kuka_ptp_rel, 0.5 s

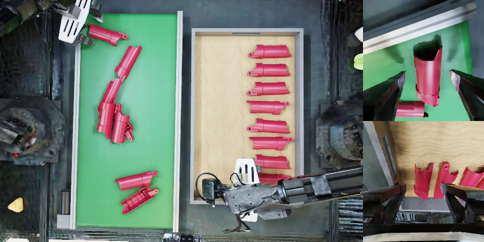R joints 19 13 16 7 81 15, -132 -186 74, 0 -39 -92, 100 4 -1, 57. L joints 63 7 27 -11 55 -95, 287 268 61, -6 -15 -99, 95 -31 -1, 56. Camera 10 -1 885, 3 3 -100, 2 -100 -3

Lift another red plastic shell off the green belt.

R: PTP_REL {A1 -3.11, A2 0.97, A3 -6.63, A4 -4.86, A5 1.00, A6 -16.61}
R: GRIP(58.7)
L: PTP_REL {A1 0.06, A2 0.24, A3 1.06, A4 0.30, A5 -2.22, A6 -0.49}
L: GRIP(55.5)
